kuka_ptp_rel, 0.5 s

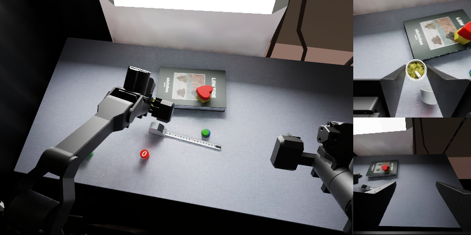R joints 0 70 73 -44 0 0, 354 -249 283, 75 0 -66, 0 -100 -1, 86. L joints -11 115 82 -21 -1 -1, 499 150 79, 57 -11 -82, -18 -98 0, 36. Camera 149 6 745, 42 7 -90, 16 -99 0

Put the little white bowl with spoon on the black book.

L: PTP_REL {A1 -5.90, A2 15.41, A3 23.66, A4 -8.30, A5 -0.38, A6 0.29}
L: GRIP(22.1)
